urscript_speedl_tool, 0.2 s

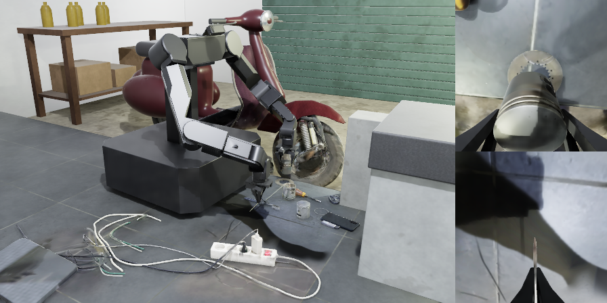R 130 773 1527, 1 100 0, 91 -1 -43, 2. L 298 769 1929, 0 100 -3, -90 1 43, 57. Base. Camera 879, 0 34 94, 100 0 0

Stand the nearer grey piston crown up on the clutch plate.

speedl(in_tool([-0.015, -0.003, 0.051, 0.00, 0.01, 0.06]), a=5) # right
rq_move(255) # right
speedl(in_tool([-0.003, 0.011, 0.038, -0.02, 0.00, -0.01]), a=5) # left
rq_move(148) # left
set_base([0.000, 0.000, 0.00])
